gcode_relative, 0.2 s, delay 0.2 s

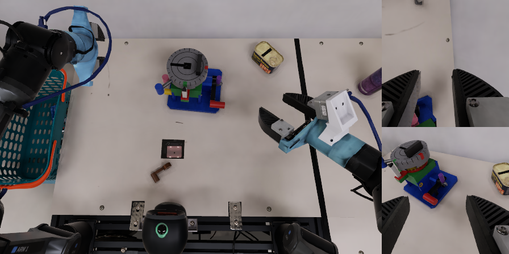R 308 -218 195, 70 55 -44, 53 -83 -19, 69. L 465 214 193, 58 3 -81, 81 -9 58, 37. Camera 109 -27 685, 29 1 -96, 1 -100 -1

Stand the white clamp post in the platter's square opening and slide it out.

T1 G91 G1 X0.0 Y0.0 Z0.0 A0.0 B0.0 C0.0 S68.7
T2 G91 G1 X11.2 Y14.5 Z-1.3 A7.6 B0.3 C-1.7 S37.4
